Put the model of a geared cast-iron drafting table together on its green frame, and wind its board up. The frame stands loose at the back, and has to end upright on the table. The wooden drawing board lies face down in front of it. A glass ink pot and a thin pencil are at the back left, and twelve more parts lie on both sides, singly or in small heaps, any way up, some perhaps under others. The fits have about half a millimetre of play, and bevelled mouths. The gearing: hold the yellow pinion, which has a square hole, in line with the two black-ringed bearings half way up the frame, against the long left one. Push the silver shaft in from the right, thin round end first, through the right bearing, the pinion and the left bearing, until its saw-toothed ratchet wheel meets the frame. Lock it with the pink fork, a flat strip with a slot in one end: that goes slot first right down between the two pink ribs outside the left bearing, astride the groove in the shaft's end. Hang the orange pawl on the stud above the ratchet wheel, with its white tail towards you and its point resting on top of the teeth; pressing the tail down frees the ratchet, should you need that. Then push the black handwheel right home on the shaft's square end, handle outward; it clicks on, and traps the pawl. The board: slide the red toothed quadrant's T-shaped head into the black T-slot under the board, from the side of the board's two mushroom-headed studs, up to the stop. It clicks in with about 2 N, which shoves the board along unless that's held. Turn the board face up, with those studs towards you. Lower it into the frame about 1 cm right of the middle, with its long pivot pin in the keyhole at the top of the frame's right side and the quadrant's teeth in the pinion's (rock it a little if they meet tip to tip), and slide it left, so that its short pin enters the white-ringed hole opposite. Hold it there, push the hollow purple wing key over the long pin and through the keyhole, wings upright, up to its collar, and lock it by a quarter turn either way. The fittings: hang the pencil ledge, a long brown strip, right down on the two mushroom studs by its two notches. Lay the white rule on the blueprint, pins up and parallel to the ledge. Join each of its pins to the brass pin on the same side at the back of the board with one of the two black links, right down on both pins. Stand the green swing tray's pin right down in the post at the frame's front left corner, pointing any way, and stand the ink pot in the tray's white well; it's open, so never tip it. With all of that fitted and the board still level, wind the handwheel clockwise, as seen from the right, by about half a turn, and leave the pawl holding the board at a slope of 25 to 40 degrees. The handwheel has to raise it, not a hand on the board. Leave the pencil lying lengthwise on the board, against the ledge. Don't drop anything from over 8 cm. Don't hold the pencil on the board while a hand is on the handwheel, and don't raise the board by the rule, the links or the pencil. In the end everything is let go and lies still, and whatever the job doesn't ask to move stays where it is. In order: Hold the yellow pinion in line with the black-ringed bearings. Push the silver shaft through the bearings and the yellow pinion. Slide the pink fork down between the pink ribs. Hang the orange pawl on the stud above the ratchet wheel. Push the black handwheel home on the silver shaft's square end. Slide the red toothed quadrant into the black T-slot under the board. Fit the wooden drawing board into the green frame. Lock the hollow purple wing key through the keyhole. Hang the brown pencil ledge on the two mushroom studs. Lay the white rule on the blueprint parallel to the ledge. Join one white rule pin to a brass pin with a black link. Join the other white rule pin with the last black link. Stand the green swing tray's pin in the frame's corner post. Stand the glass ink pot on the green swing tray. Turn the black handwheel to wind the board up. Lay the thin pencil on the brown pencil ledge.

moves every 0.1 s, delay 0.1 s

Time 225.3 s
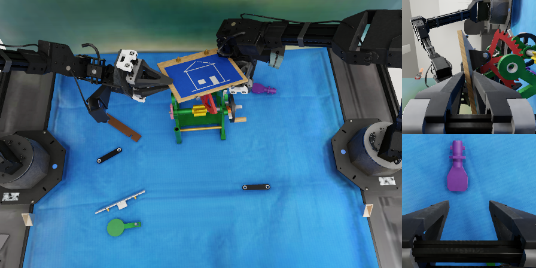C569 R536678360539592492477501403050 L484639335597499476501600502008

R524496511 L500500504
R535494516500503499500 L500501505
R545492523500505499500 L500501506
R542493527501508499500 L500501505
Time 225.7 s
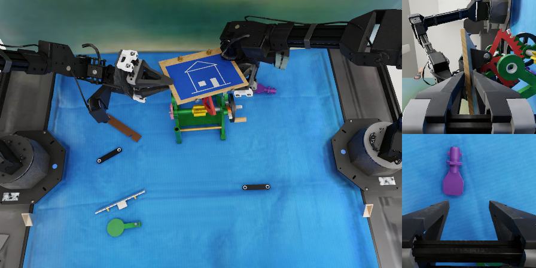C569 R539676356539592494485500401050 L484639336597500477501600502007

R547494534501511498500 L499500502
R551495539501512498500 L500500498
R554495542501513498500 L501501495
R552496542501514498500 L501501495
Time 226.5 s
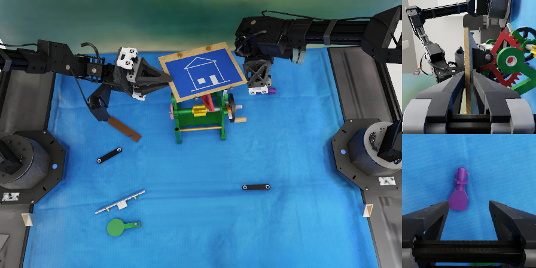C569 R546673358538592495488499401050 L484639337598500479501600501007

R546498536501514497500
R546498535501514497500
R545498534501513497500
R542498533501513498500
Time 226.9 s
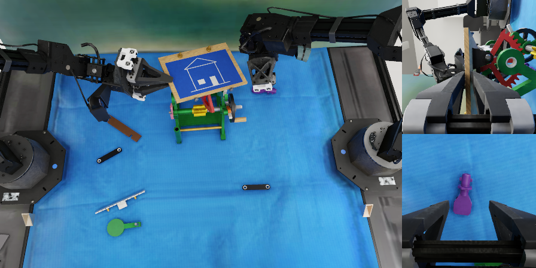C569 R549673360538592495488500401050 L484639337598500478501600501007

R540500532501513498500
R538500531501513497500
R538501531501513497500
R538501531501513497500
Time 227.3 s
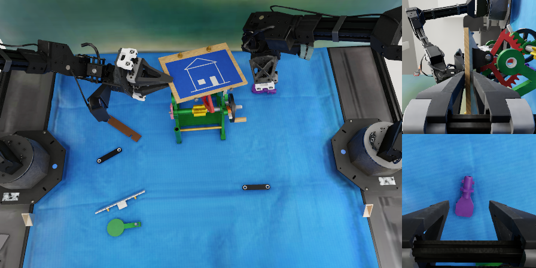C569 R550672360538592495488500401050 L484639337598500478501600501007

R538501530501513497500
R533500528501513498500
R527500522500511499500
R520499517500509500500
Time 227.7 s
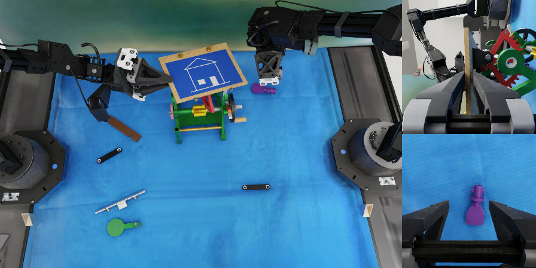C569 R555673365540592494482501402050 L484639337598500478501600501007

R515500512500506500500
R509500507500504500500
R504500503
R502500502
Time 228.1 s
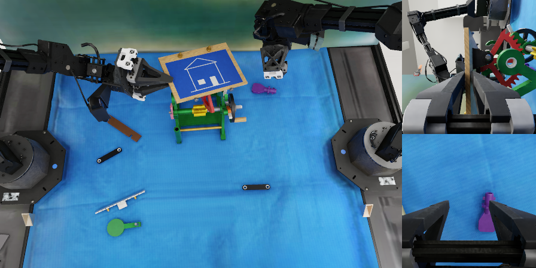C569 R558673368540591492477501403050 L484639337598500478501600501007

hold
hold
hold
hold
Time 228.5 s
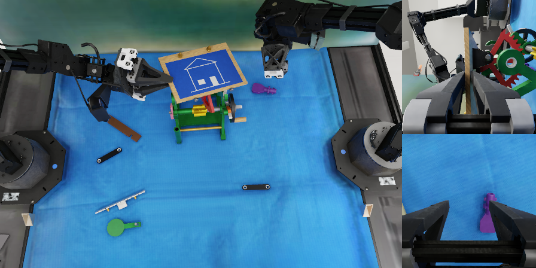C569 R559673369539591491476501403050 L484639337598500478501600501007

hold
R499503504503498502500
R499506508505496505500
R497509514509492509500
R497511518511489511500
R495511519513488512495
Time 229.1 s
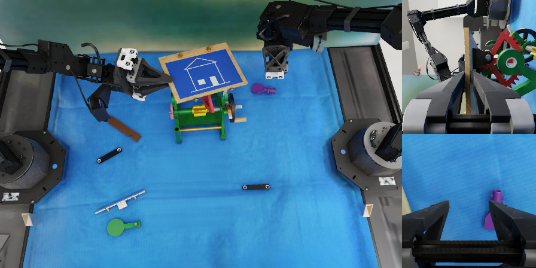C569 R558675372531595502484507402050 L484639337598500478501600501007

R495510519513487512495
R493508518513486512495
R493506517513486512500
R491503514513485512500
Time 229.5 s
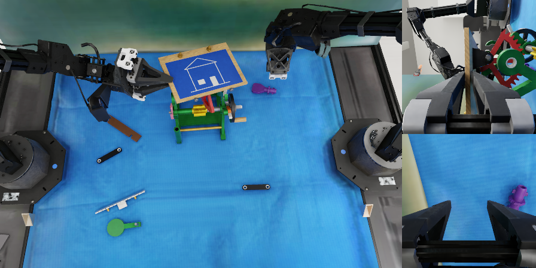C569 R555678378514597520496520402044 L484639337598500478501600501007

R490502513513485512500
R489500510513485512495
R488498509513485512495
R488497506513484511495
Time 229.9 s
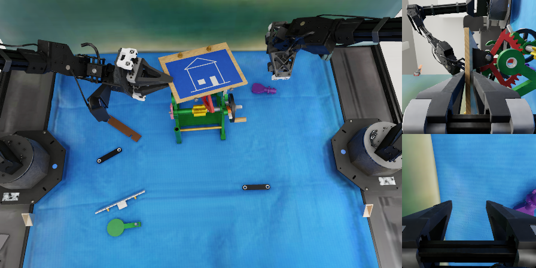C569 R552678382494594535508535407040 L484639337598500478501600501007

R488496504512484511500
R486494501512483511500
R486493499512484511500
R486491496512484512500
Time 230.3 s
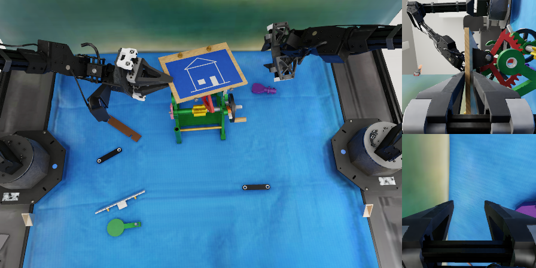C569 R548676382474586545519550415038 L484639337598500478501600501007

R486491492512483512500
R485489489512483512494
R485488487511483511494
R486487484511483511495
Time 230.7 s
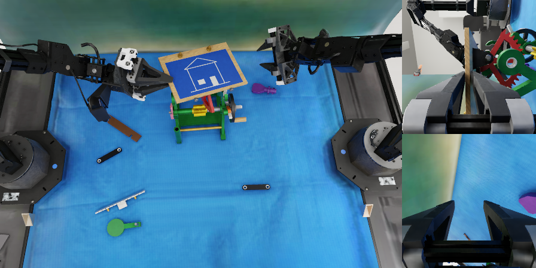C569 R544671378453574548525564427033 L484639337598500478501600501007

R487486482511483512500
R488485479511484513500
R488485477511484513500
R487485475510484513500
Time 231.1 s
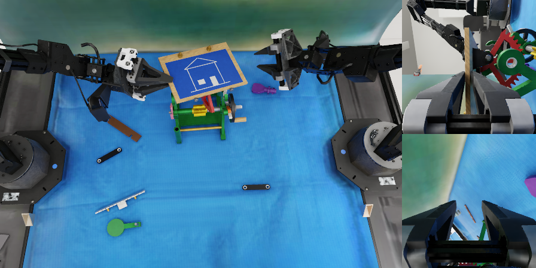C569 R540666371433559546527576441031 L484639337598500478501600501007

R487485476510484513500
R487486477511484513494
R486485478511484513494
R485486480511485513500
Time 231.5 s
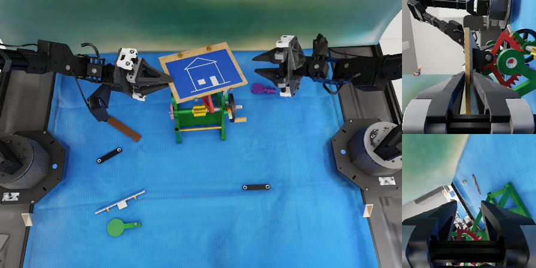C569 R537659363417541538523587456026 L484639337598500478501600501007

R485488481511485513500
R486489483511486513500
R487488486511487514500
R489488489512489514500
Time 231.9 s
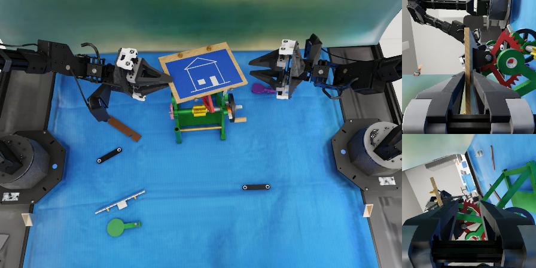C569 R532654357406522527514595472026 L484639337598500478501600501007

R490488491512490515500
R492487493512492516500
R494486494512493516500
R496488497510495514500
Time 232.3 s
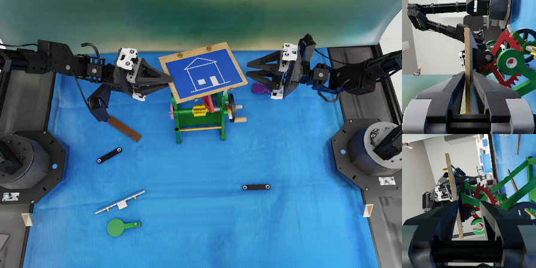C569 R530649353402501518498599486026 L484639337598500478501600501007

R498490499508496512500
R498494501505498507500
R498497501503499504500
R498499502
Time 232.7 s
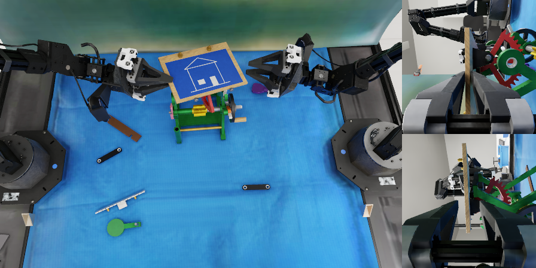C569 R530647353402491515489599491026 L484639337598500478501600501007

R498500502
R498500502
R499501502
R499500502
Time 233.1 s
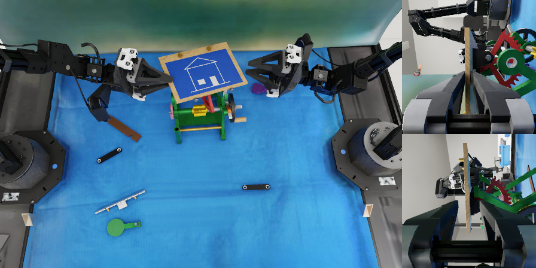C569 R530647353402490515488599492026 L484639337598500478501600501007

hold
hold
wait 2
R492499502501501499500
R485497503
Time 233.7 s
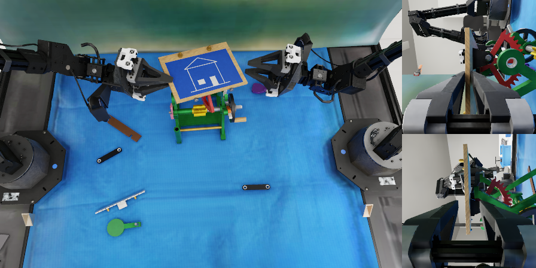C569 R529646354402489516488599493026 L484639337598500478501600501006

R481497501502500499500
R482497499
R485497500
R488498501
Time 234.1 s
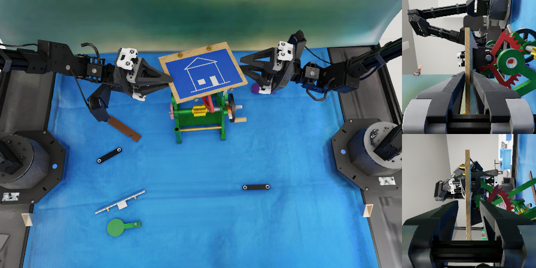C569 R524645355402489516488599495026 L484639337598500478501600501006

R491499499
R492499499
R491499499
R490499499
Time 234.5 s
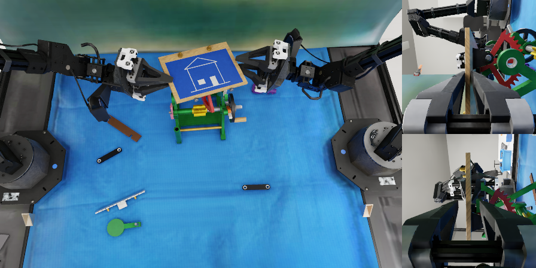C569 R521645355402489516488599496026 L484639337598500478501600501006

R490499499
R493499498
R496500498
R497500497
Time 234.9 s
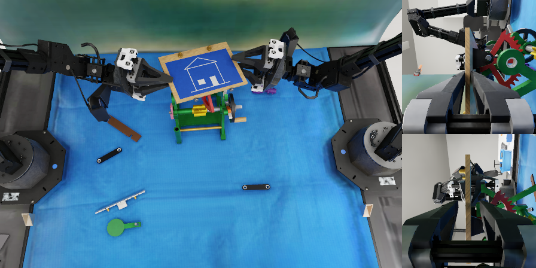C569 R520645356402489516489599496026 L484639337598500478501600501006

R497500497
R497499497
R498499497
R498499498
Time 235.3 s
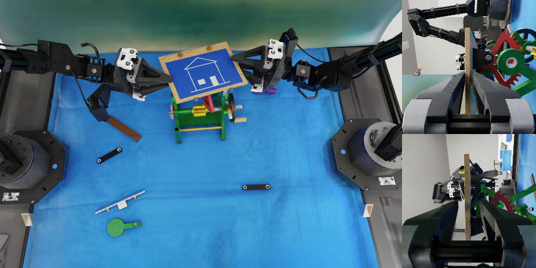C569 R519645355402490516489599495026 L484639337598500478501600501006

R499499499
hold
hold
hold
R500499500501500500474
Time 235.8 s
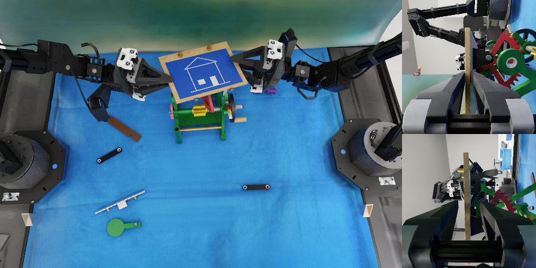C569 R519645355402490516489599495026 L484639337598500478501600501006

R500500500501500500473
R500499500501500500486
R500500499500500500495
R500500499500500500494
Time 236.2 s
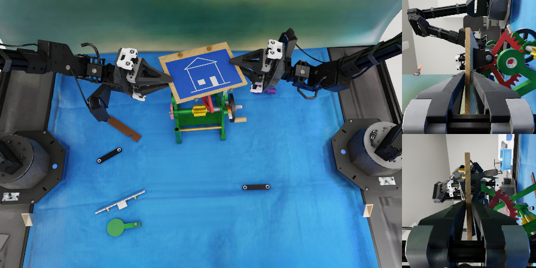C569 R519645355402490516489599495006 L484639337598500478501600501006

R500500500500500500494
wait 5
L501500499500500500519
L500500500500500500519
L500501499500500500514
L500502499
L500503499
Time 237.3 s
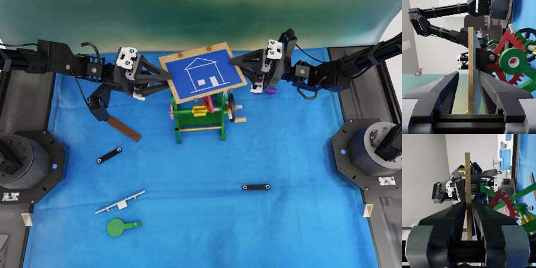C569 R519645355402490516489599495006 L484638337598499479501600502024

L500502499
L500502499
L501502500500497502500
L501502501500493504500
L502501501499488506500
L502503501498484507500
